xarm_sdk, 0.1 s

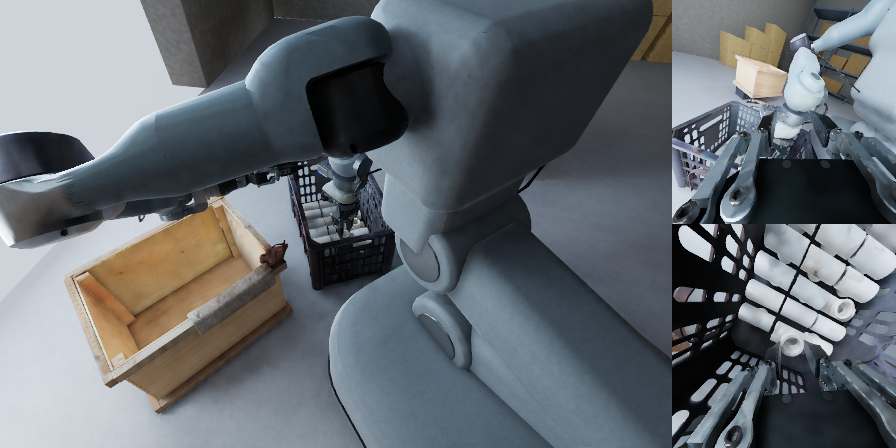R 281 29 107, 0 1 -100, 25 -97 -1, 33. L 327 145 394, -13 -99 -8, -93 9 36, 48. Camera -273 395 906, 56 -34 -75, -52 -85 -1
right.set_servo_cartesian([281.0, 29.3, 106.5, -179.4, 0.0, 14.3])
right.set_gripper_position(276)
left.set_servo_cartesian([327.3, 145.1, 393.9, 102.1, -68.7, -18.5])
left.set_gripper_position(399)

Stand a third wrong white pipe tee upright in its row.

right.set_servo_cartesian([280.9, 28.9, 141.0, -174.6, -1.4, 13.2])
right.set_gripper_position(184)
left.set_servo_cartesian([327.1, 145.3, 393.7, 102.1, -68.8, -18.5])
left.set_gripper_position(398)
